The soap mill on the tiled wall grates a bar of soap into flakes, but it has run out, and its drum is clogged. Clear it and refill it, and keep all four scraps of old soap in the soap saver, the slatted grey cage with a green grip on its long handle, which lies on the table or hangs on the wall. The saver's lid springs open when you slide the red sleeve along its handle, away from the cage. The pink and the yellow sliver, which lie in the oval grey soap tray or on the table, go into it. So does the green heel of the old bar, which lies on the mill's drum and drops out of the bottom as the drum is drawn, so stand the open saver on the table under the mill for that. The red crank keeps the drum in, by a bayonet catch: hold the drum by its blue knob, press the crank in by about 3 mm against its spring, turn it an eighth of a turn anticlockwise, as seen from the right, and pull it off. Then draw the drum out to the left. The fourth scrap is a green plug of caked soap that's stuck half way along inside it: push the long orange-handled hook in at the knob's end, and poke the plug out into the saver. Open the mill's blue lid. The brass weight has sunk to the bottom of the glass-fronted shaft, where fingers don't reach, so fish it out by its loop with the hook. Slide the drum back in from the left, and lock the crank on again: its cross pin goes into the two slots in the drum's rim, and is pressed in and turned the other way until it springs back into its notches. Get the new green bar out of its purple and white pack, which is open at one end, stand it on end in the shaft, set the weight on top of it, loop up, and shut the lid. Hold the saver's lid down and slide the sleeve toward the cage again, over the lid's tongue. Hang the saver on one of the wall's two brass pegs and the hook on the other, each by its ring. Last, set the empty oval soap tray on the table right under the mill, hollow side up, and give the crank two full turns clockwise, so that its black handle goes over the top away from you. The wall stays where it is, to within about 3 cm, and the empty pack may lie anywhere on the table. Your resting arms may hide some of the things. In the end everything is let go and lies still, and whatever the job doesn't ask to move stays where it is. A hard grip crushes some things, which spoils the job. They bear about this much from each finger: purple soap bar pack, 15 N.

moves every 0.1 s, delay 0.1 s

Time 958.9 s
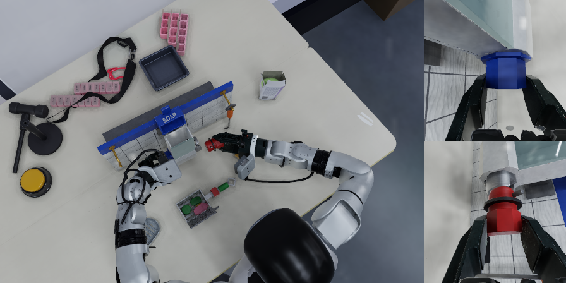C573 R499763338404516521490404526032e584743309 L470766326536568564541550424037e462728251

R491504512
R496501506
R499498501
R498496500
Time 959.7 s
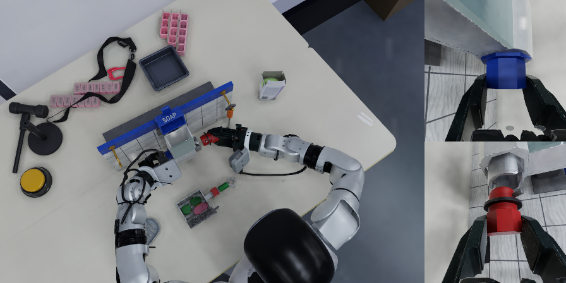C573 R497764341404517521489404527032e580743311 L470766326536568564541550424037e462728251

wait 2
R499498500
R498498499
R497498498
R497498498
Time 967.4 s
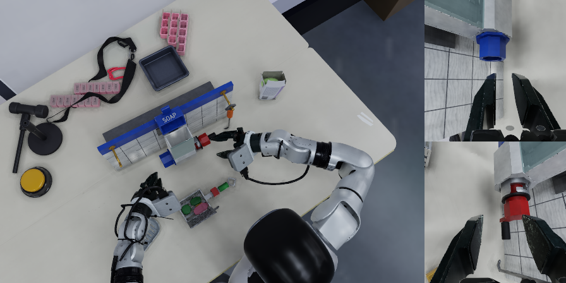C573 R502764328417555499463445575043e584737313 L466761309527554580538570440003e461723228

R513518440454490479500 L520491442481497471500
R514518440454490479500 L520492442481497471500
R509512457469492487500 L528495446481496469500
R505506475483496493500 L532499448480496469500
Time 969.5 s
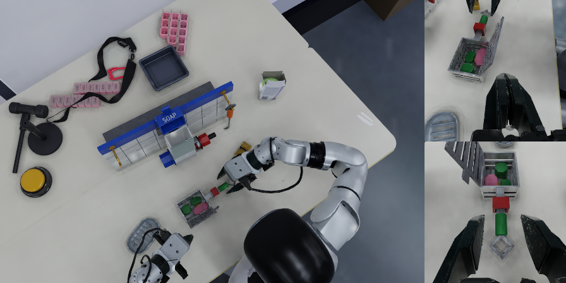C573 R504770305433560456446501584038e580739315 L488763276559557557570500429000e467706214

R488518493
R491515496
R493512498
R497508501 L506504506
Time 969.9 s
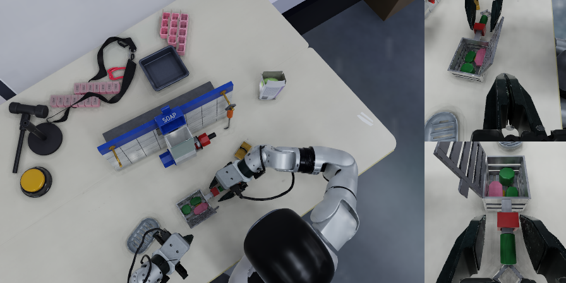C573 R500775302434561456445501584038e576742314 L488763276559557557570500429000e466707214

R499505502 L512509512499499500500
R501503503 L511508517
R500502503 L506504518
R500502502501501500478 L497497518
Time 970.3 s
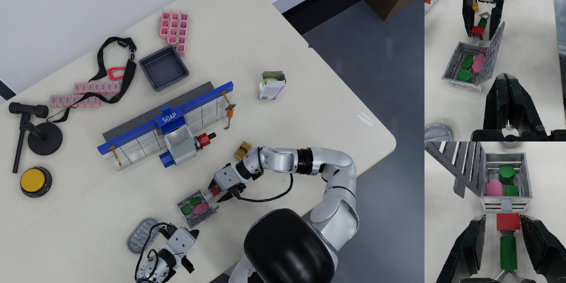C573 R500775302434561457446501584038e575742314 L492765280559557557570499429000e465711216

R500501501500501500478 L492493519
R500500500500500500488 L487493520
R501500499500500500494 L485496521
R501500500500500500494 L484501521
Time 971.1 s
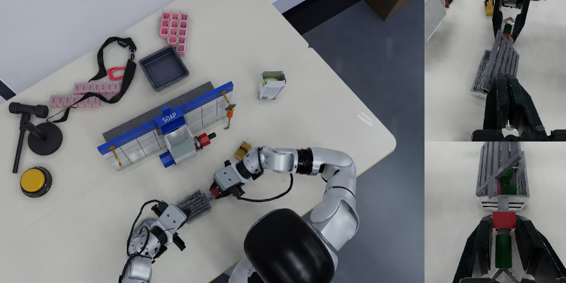C573 R500776303434562458447500585022e575743314 L485767293559557557570498429000e461721223

L489518512
L492516509
L494513505
L497507503
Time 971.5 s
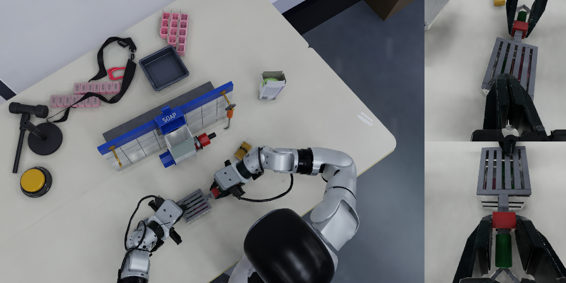C573 R500776303434562458447500585022e575743314 L483773296559557557570499429000e461726227

L497504501
L497504500
L498504499
L498504499
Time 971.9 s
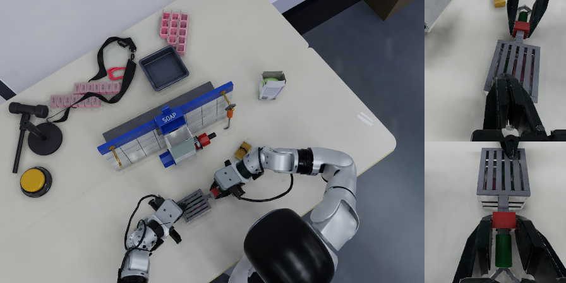C573 R500776303434562458447500585022e575743314 L483773296559556558570500428000e461727227

L498503499
L499503499
L499503499
L499503499
L498503499
L499502499
L499503499
L499502499
L499503499
L499502499
R497500498500500500506 L499503500
R493500496 L499503499
R491500494 L499503499
R491501493 L499503499
R491500493 L498503499
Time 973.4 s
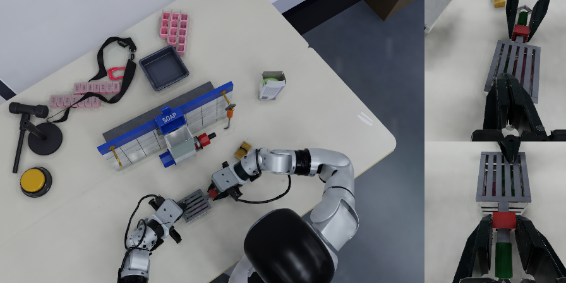C573 R498776301433562458447500585022e573743314 L483773297559556558570500428000e461727227

R490500493 L498503499
R494500495 L499502499
R497500497 L499502499
R498500497 L499503499
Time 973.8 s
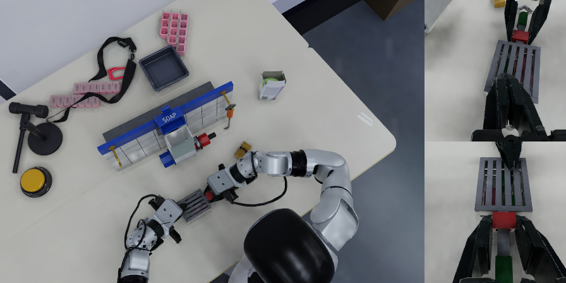C573 R496776300433562458447500585022e571744314 L483773297560556558570500428000e461727227

R498500497 L498503499
R498500497 L498503499
R498500497 L498503499
R498501498 L498503499
R498501498 L499502499
R499501498 L499502499
R499501498 L499502499
R499501498 L498503499
R499501498 L498503499
R499500498 L498503499
R499501498 L499503499
R499501498 L499502499
R499500498 L499502499
R499501498499500500519 L498494498
R499501498499500500519 L497486498499498500500
R498499500499500500512 L505484502495500504540
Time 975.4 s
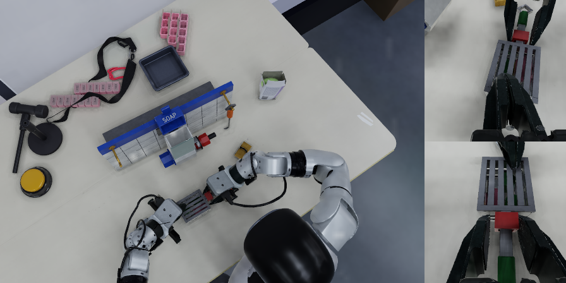C573 R496776299434562457446501584033e571744314 L482773296558558557570500429000e461726227

R499499503 L515483509494503508540
R509490509 L521486513494505510529
R520481515 L521494509493504509509
R527478526502512504540 L519498507493504508500
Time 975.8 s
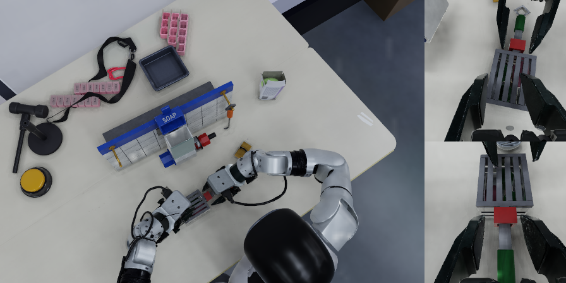C573 R499774303434563459447500585040e575743313 L487770298552570549568501427038e460723232

R527480532502523509540 L518498508493505509500
R524483539504534513526 L518498508493505509500
R520480546507539516507 L518498507492505509500
R520482548508541516500 L517498507493504509500
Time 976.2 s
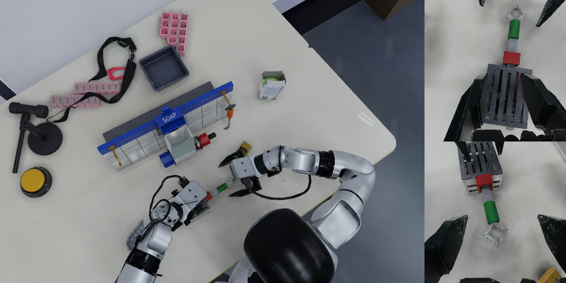C573 R509771313421558482475495597079e587741308 L492770301546579540564501423038e459722240

R522482551509542515500 L516498507493504509500
R523485551508542515500 L516498507493504509500
R525488550508542515500 L515498508492504509500
R527492550508542514500 L516498509492504509500
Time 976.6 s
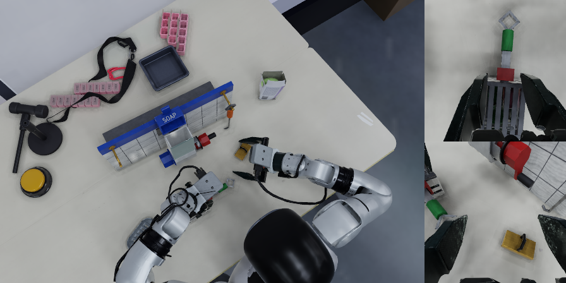C573 R518767331416541535534489593079e595745294 L498770303537589527558501419038e462722254

R530497550508543512500 L516498509493504509500
R532502549507543511500e479527474 L514498509493503509500
R532505546506543511500 L515497509493504509500
R533507546507543510500 L509496507496502506500
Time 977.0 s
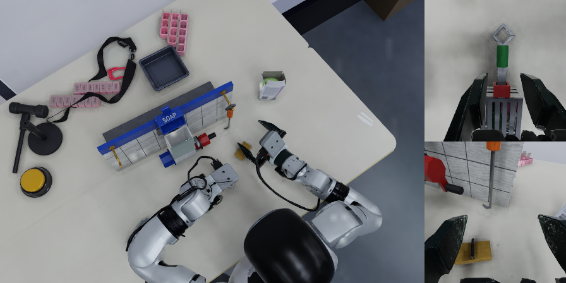C573 R528767348442525577578492562079e588754285 L504771306527595517554499416038e467720265

R533507545507542509500 L504497504
R534510543506542509500 L502496502
R535510543505542510500 L504495503
R523508526504527505500 L504495503
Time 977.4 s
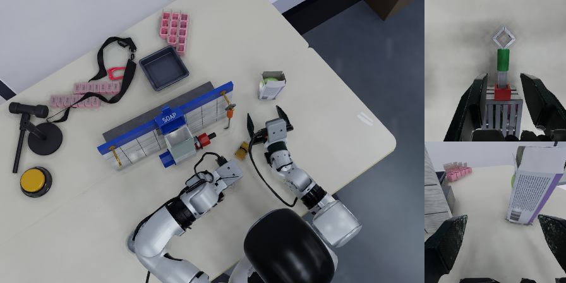C573 R538769365486513598599503514079e575760284 L504771306524596514555498416038e470719268

R512506510502512501500 L504495504
R504502500501503498500 L504495504
R499499498 L503497502
R497499498 L502498501
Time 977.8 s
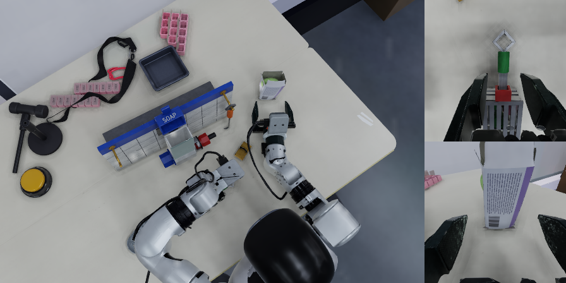C573 R542771368498512599600504501079e570761286 L504770306525596515554499416038e470719268

R496498498 L501498501
R496499499
R497499499
hold
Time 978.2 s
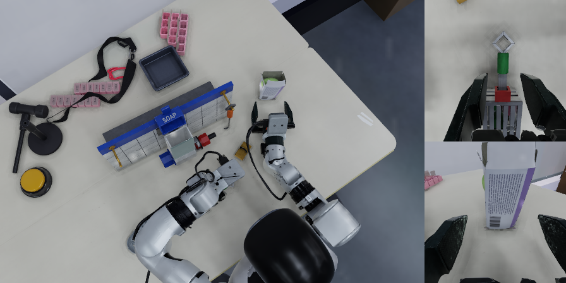C573 R542770367497512599600503502079e570761286 L505770307525596515554499416038e470719268

hold
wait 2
R501502510499498502500 L503510502
R501504520499497504500 L507520504501501500500
R503507526498498505500 L507526504
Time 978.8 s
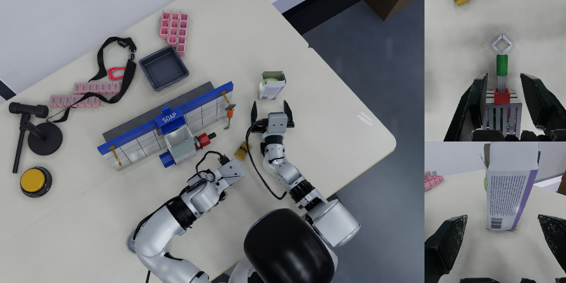C573 R541770369496511599600503504079e569761287 L506771307527595515553498415038e470719269

R504509526497499505500 L503526505
R504508524498500503500 L501521504
R503507523 L501516503
R503506518 L500509501
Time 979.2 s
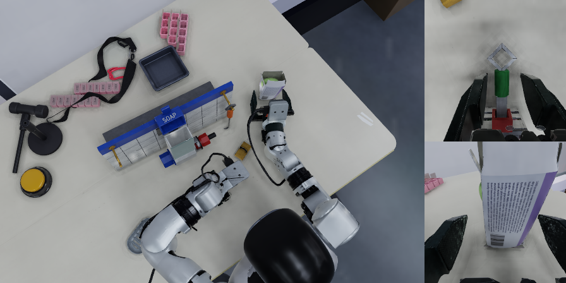C573 R541772379493512599600507506079e567759294 L508779308527595515553499415038e472724270

R503505513 L499506500
R503502507 L499504499
R502500504 L499503499
R502499503 L499503499500500501461
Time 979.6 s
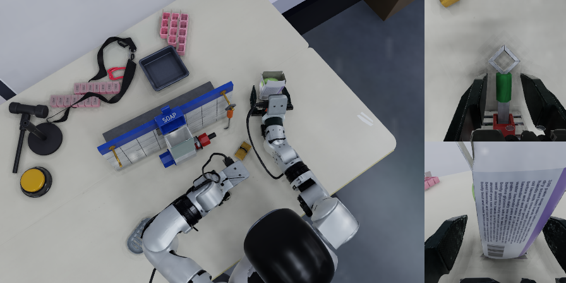C573 R541773382493513599600507506079e565758297 L509780308526595516553499415038e473725270

R502499502 L499503499499500501461
R502498502 L499502499499500501476
R502498502 L500502499499500500485
R501499502 L500501499500500500485
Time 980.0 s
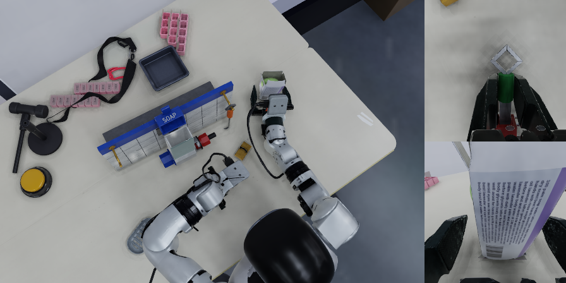C573 R541773382493513599600507506079e565758297 L508780308526595516553500415015e473725270

L500501499500500500485
R500500501499500501495
R500500500499500501495
R500500500500500500493
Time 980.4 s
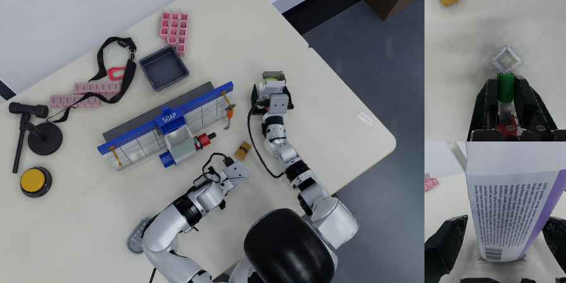C573 R542773382494513599600508505077e565758297 L508780308526595516553500415015e473725270

R500499500500500500493
R500500500500500500493
R500500500500500500493
R500500500500500500493
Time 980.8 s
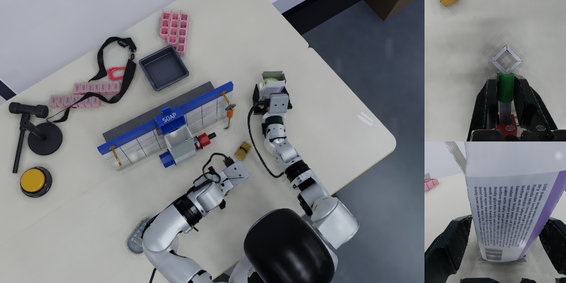C573 R542773382494513599599509505066e565758297 L508780308526595516553500415015e473725270

R500500500500500500493
R500500500500500500493
R500500500500500500493
R500500500500500500495
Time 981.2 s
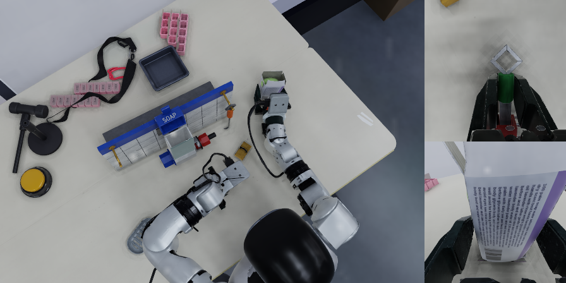C573 R542773382494513599599509505061e565758297 L508780309526595516553500415015e473726270

R500500500500500500495
R500500500500500500506
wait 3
R501490497 L500485499
R502479494 L500470500
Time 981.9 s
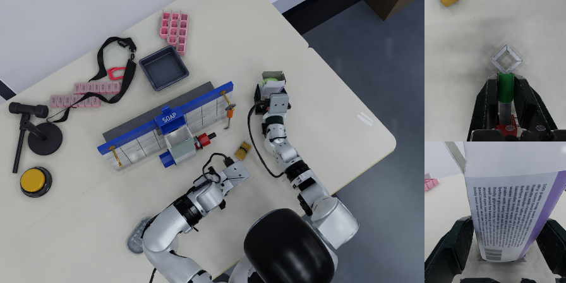C573 R542773382494514599600508505061e566758297 L508781308525595516553500415015e472725270

R499473483500493494500 L493456503508496498490
R495472475499486488500 L488452504515491495490
R488480465498477480500 L475456502525484492490
R484487459497472476500 L470458503533480489490e471512442
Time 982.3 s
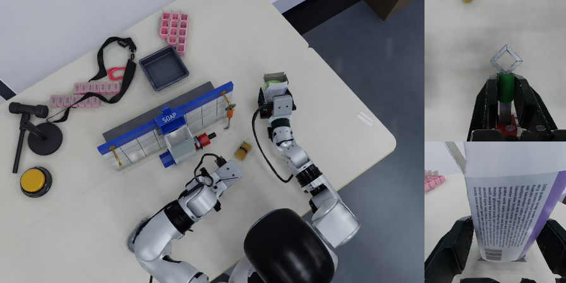C573 R542765375483517597598494518061e576757294 L502768306527592528563505423015e467724261

R483494455495469473500 L463458504539477489490e475512428
R483495454495469473500 L468455506542478489490
R485495455496469473500 L467456507543477489490
R487497454496470473500 L463453510545476490490
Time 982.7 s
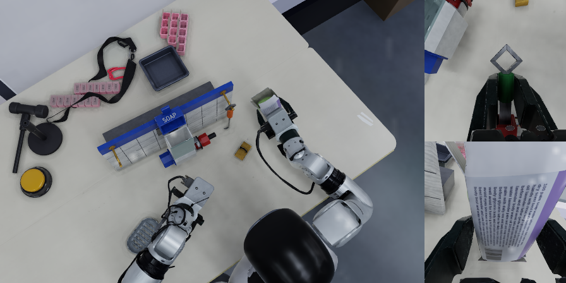C573 R537763359456533584577465554061e590749294 L488761303522571567586518452015e462729236

R488498456497470474500 L460453510545476492490
R488500457498470474500 L456451511546475494490
R488501460501469475500 L454455507545474494490
R487502462503468476500 L450459504544473494490
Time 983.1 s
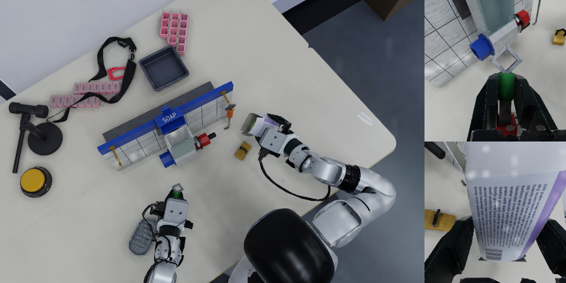C573 R532762344441552562535448578061e597737300 L474753304502533594598517492015e469736217

R485502465505466479500 L450463501543472494490
R485501470508466482500 L450468498540472495490
R483502472510465485500 L457475504530476498490
R481502474512464486500 L463483510519480500490
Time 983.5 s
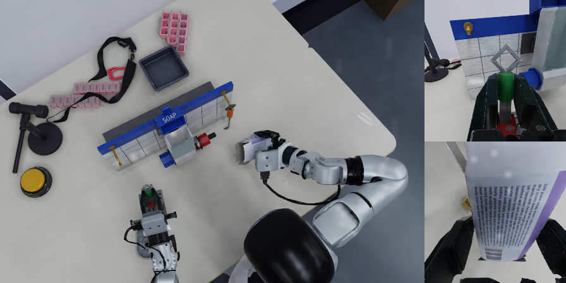C573 R526763332434564538487440579061e598725306 L456745304469492595595501531015e478748216

R481504475513462488500 L471488518510485501490
R481506477513462489500 L476493520505487501490
R483509481513462490500 L487495514502492502490
R482508483514462491500 L495496506501497502490
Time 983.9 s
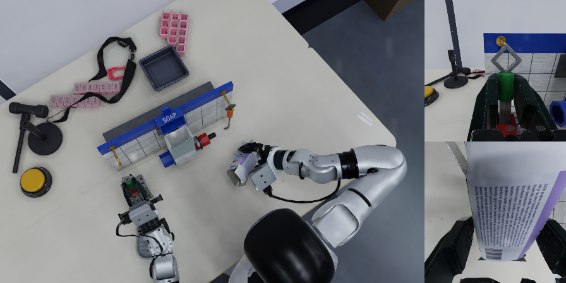C573 R518764322429569515447434553059e594721311 L447744310454485587589499547015e479753224

R483510485515462492500 L501493501
R482510486515461493506 L502490501503500502490
R483511489515461494500 L502490501503500502490
R484511490515461495500 L503489501504501502490
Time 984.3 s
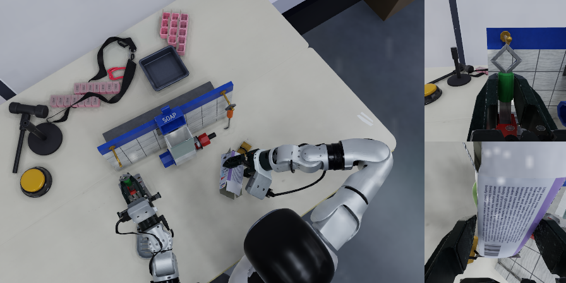C573 R510766315432573492426433510058e587725316 L446745310453486587588500548015e479753225

R484511490515461496500 L503491502503501502490
R484511491515462495500 L502493501
R484511491514462495500 L501496501
R484511493514463495500
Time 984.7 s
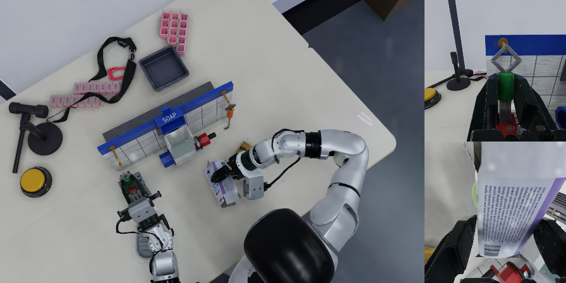C573 R504768310442578476430437467058e576728320 L447743311454484587588500547015e479753226

R485511493514463495500
R485511493514463495500
R484510493513463496500
R483509494513463496500
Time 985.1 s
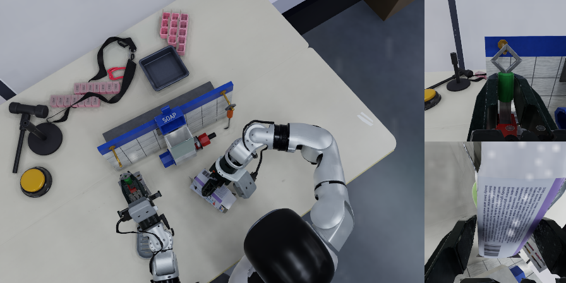C573 R496772304463586465459451423058e556727323 L447742311454483587588500547015e479753226

R491506500508477496500
R499504507505492497500
R501500508
R496496502
